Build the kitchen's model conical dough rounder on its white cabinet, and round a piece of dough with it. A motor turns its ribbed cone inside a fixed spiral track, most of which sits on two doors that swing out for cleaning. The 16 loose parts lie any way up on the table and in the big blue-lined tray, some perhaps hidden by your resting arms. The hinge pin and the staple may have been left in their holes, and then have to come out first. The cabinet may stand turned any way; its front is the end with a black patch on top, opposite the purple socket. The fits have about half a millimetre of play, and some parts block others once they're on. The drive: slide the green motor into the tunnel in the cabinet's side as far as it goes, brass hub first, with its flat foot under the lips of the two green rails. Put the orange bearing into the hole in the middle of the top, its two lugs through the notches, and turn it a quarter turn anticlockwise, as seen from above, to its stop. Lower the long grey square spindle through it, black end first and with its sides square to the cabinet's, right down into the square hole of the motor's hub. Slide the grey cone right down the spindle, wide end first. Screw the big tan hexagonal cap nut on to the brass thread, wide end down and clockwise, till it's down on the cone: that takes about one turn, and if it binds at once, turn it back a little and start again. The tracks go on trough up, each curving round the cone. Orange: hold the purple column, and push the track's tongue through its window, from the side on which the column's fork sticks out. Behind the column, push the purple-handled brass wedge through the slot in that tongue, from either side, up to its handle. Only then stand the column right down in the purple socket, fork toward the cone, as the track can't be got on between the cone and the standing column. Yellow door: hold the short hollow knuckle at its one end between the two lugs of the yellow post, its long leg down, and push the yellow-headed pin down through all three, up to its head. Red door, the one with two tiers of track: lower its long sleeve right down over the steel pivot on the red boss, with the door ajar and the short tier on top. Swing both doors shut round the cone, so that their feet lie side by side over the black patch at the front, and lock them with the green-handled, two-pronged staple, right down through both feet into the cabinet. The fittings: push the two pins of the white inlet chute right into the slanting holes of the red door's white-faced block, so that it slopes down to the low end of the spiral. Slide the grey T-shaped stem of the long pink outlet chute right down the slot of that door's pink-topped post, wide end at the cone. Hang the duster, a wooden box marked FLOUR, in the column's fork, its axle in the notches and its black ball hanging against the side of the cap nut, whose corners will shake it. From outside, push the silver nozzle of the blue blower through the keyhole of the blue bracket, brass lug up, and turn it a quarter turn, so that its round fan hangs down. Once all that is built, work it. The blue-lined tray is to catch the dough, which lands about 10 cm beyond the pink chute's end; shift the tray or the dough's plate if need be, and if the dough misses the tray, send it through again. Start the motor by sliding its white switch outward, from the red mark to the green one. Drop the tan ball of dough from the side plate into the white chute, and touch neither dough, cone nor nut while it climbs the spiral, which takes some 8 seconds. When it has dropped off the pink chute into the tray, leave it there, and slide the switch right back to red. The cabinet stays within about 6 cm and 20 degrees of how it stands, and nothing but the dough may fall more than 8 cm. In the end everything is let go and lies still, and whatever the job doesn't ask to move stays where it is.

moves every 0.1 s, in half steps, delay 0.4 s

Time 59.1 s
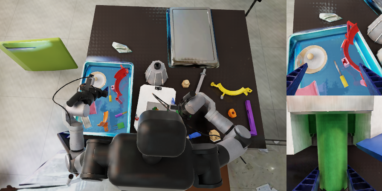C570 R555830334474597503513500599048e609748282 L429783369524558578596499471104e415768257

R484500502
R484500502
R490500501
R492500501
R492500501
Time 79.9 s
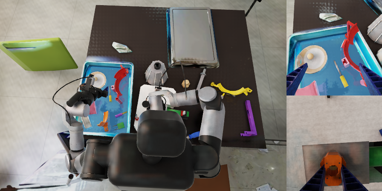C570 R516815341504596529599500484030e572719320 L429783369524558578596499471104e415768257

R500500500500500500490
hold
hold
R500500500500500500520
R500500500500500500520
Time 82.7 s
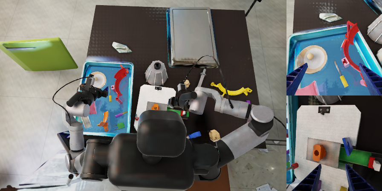C570 R539791340467589530594534502048e616703294 L429783369524558578596499471104e415768257

R548530541514518501500
R552532541512518499500
R546530539512518497500e505540489
R548532541513520493500e505548489
R548534537513520489500
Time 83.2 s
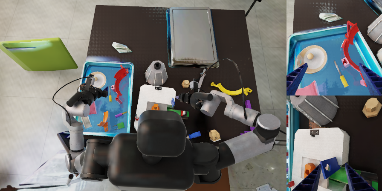C570 R552795352460580545589546497048e622704284 L429783369524558578596499471104e415768257

R550534537512520485500
R548532535510520481500
R550532535508520479500
R552532535508520477500
R554534533507520475500
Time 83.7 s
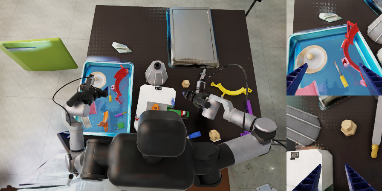C570 R567804364477574563591540487048e623714282 L429783369524558578596499471104e415768257

R551536531506516475500
R549538527504514476500
R532524515502510484500e481538506
R522522514501506488500e482534504
R528528515501506486500
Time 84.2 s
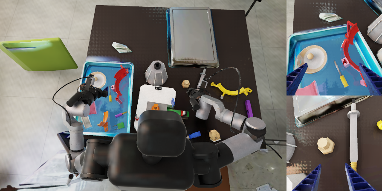C570 R580812374504571571594521473048e619726285 L429783369524558578596499471104e415768257

R528528513501506488500
R517518506499504492500
R511512505499504494500
R509514507501502494500
R506510503
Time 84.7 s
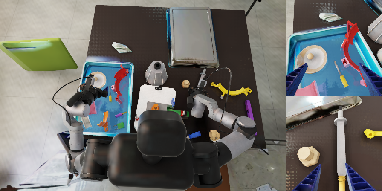C570 R588819378519568571594509467048e614735288 L429783369524558578596499471104e415768257

R508510501
R508512503500502498500
R508514503500504496500
R504510500
R504508502
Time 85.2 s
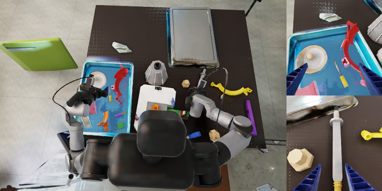C570 R591822380524566571594503465048e611738290 L429783369524558578596499471104e415768257

R506508503500500498500
R506510503500500496500
R504510502
R502506502
R502502500
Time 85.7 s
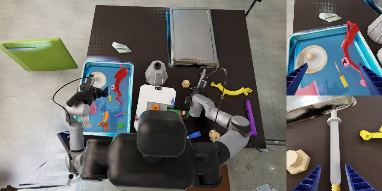C570 R592825381526565571593502464048e609740290 L429783369524558578596499471104e415768257

hold
hold
R503506506
R505512514
R510514519
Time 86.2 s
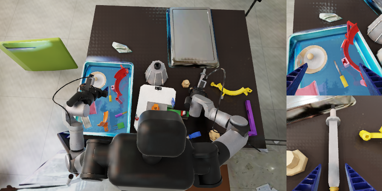C570 R593826381527565571593500464048e608741291 L429783369524558578596499471104e415768257

R512516521
R512518521
R508516519
R508512515
R505510512
R505510510
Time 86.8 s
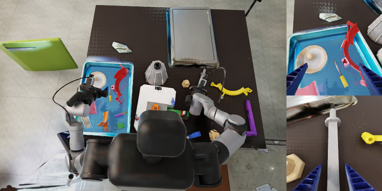C570 R595830385527565571593500464048e606742292 L429783369524558578596499471104e415768257

R503508510
R503506510
R503508510
R503508508
R502504504500500498460
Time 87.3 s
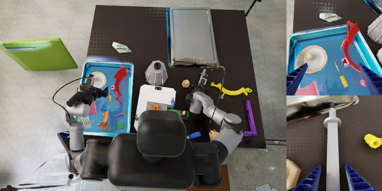C570 R596833389527565571593500464048e603744294 L429783369524558578596499471104e415768257

R500500502500500498460
R500498500500500498466
R500498500500500500479
R498498502500500500478
R500498502500500500478
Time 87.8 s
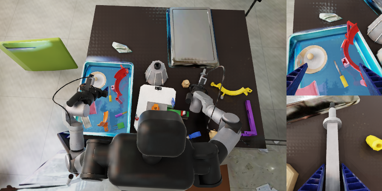C570 R597834390528565571593500464028e601745295 L429783369524558578596499471104e415768257

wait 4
R500486502 L515502505498504496462
R500474502 L529504509495506490462
R500456504 L539506512493508489476
R498446502 L546506515491510487494
R486440499499508508490 L548506517493512487500
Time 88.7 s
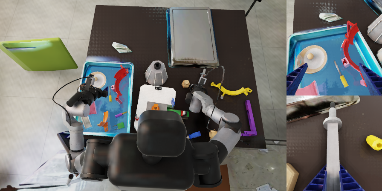C570 R597834390528565570593499464022e601744295 L429783369525558577596499471097e415768258

R469440493496516519490 L546504519495512488500
R459438494496518521490 L546506519495514490500
R463438492498518520490 L546504519495514490500
R461440490496518521490e508486501 L544504520495514490500
R461442488496518521490e504488502 L546504519495514492500
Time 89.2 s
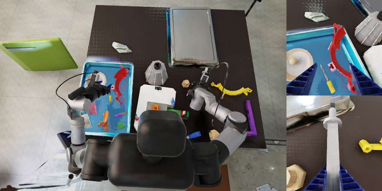C570 R596823388529568567591502459022e606738295 L440784373538559571592486463066e415768265

R454446487496518524490 L546504519495514494500
R456448486494520525490 L546502519497516494500
R455446491496520522490 L546502519500516496500
R453448489496520522490 L546504519500514496500
R450450485494518525490 L548504519500514496500
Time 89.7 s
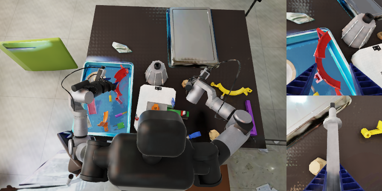C570 R585809384526577559581517443022e608733297 L453785378551559563585477452066e417767275

R448452487495518527490 L546502519500514498500
R450454487495520527490 L546502521500514500500
R448456485493520527490 L548502521502514500500
R444456484493518527490 L548502519502512502500
R444458484493518527490e487508509 L546504519502510504500
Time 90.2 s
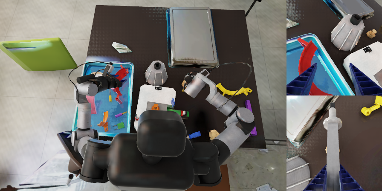C570 R574797379517585549563529428022e607729299 L464786383561557555577475441066e420765284

R444460484491518527490e487510509 L546504521502510504500
R444466480489518529490 L546506521502510504500
R446464481491518529490 L544504522503508506500
R446464479489516529490 L544506520503506508500
R443466478489514529490 L546504521503506508500
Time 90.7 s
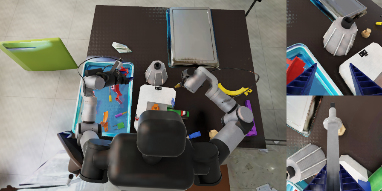C570 R561787375505591541543535417022e606728302 L475787387565557549571477433066e424763292

R445468477489516529490 L546506521503506508500
R445472473487514529490 L546506521503504508500
R445474472485512530490 L546506519503502510500
R445474470485512530490 L546506519503502510500
R444476468485510530490 L546506521503502508500
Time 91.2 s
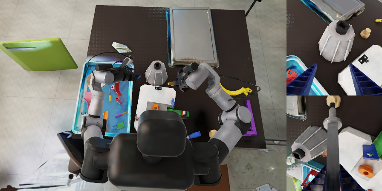C570 R545778368484594530517533407022e603729303 L488788393565560546567483428066e432759300

R446480463485508532490 L544506522503500510500
R448482461485510532490 L544506520503498510500
R451486455485508532490 L542506518503498508500
R453488455487504529490 L534506515501498508500e514480519
R475494472492504517490 L519504508e499482514
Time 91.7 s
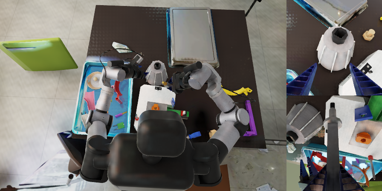C570 R530771360461590520499521402022e603733302 L500790399561564547567491426066e439756306

R479496474493502515490 L509502505
R477498470492502517490 L509504505500498502500
R479500470491502515490 L511500505
R484498480495502511490 L513502505500500504500
R488500481497502510490 L511502507
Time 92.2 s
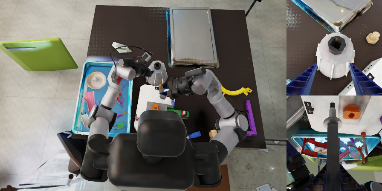C570 R520768350442581513491509401022e604740297 L508792402556567548568496427066e445752310

R493500489499502506490 L511500505e495490509
R493500491498502504490 L507502505500498502500e493490507
R491498489499502506490 L505504506
R493500487497500506490 L508502503502500502500
R495500492 L504502502
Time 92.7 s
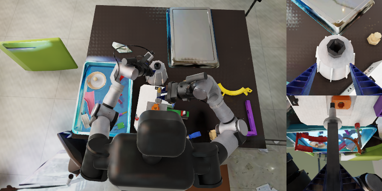C570 R516769344434575510488503401022e605744292 L511792403554568549569497427066e447751311

R496500496 L506500501500498502500
R495500492498502504490 L506500503
R495500488499502506490 L510500503e499486510
R495500490 L506504503500500502500e495486509
R495498494 L500502504
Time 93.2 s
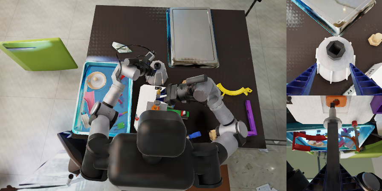C570 R515769341432573509488502401022e605746290 L512793404553569550570499428066e447749313

hold
hold
hold
hold
R500502500
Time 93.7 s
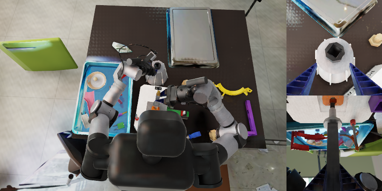C570 R514769340431571509488501401022e605747288 L513793405551570550570500428066e447748314

R500506500
R498508498
R498510496
R500510496
R500510498
R498510498
R500512498
